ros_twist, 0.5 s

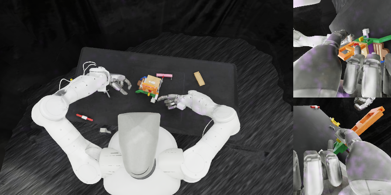R 394 -96 108, -19 97 15, -2 -16 99, 24, tips -44 -79 198, -42 -109 197, -24 -78 98, -3 -82 92, 18 -87 80. L 414 108 223, -53 -45 -72, 85 -24 -47, 37, tips -47 70 198, -46 116 198, -25 75 101, -5 78 96, 15 80 86. Camera 42 -27 1288, 30 1 -96, 2 -100 -1

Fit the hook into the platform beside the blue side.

right_twist: {linear: {x: 0.000, y: 0.000, z: 0.000}, angular: {x: 0.00, y: 0.00, z: 0.00}}
right_gripper: {position: 0.026}
right_thumb: {thumb_x: 0.000, thumb_y: 0.000, thumb_z: 0.000}
right_index: {index_x: 0.000, index_y: 0.000, index_z: 0.000}
right_middle: {middle_x: 0.000, middle_y: 0.000, middle_z: 0.000}
right_ring: {ring_x: 0.000, ring_y: 0.000, ring_z: 0.000}
right_little: {little_x: 0.000, little_y: 0.000, little_z: 0.000}
left_twist: {linear: {x: 0.007, y: 0.037, z: -0.038}, angular: {x: 0.06, y: -0.18, z: -0.20}}
left_gripper: {position: 0.038}
left_thumb: {thumb_x: 0.000, thumb_y: 0.000, thumb_z: 0.000}
left_index: {index_x: 0.000, index_y: 0.000, index_z: 0.000}
left_middle: {middle_x: 0.000, middle_y: 0.000, middle_z: 0.000}
left_ring: {ring_x: 0.000, ring_y: 0.000, ring_z: 0.000}
left_little: {little_x: 0.000, little_y: 0.000, little_z: 0.000}
